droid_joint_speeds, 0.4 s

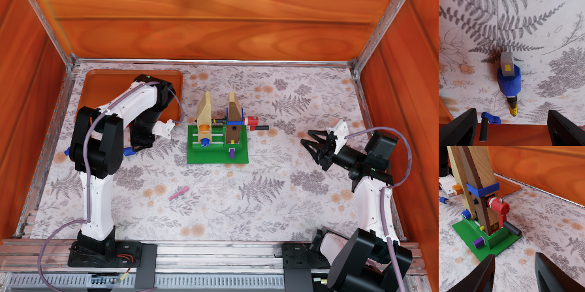R joints -23 61 33 -12 -69 -37, 288 -264 212, 64 73 -24, 75 -66 -2, 35. L joints -20 122 95 -81 -22 55, 342 256 76, -14 45 -88, -98 -20 5, 56. Camera -146 5 957, 48 -2 -88, 0 -100 3

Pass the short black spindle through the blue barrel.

[0.00, 0.00, 0.00, 0.00, 0.00, 0.00, 0.60, -0.01, 0.00, 0.00, -0.01, -0.01, -0.01, 0.40]
